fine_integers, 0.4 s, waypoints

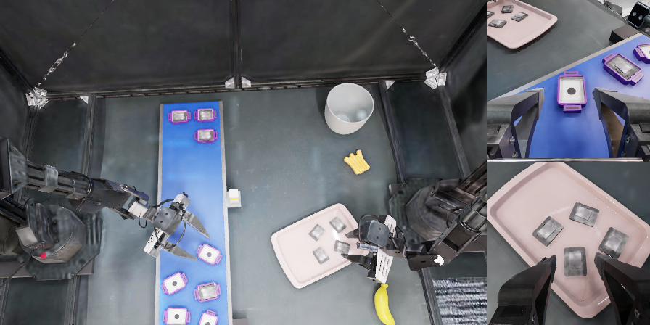R -64 -244 35, 26 68 -68, 92 -38 -3, 41. L -49 117 69, -44 -74 -51, -86 52 0, 53. Camera -238 21 1019, 39 -2 -92, -6 -100 0
-6411,-24403,3492,-21022,-13892,-8828,4074,-4913,11715,6877,10643,-18875,6067,5257

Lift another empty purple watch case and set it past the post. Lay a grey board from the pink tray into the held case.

-6455,-24572,1446,-21007,-13913,-8844,4094,-5737,11015,4248,10605,-18972,6090,5318
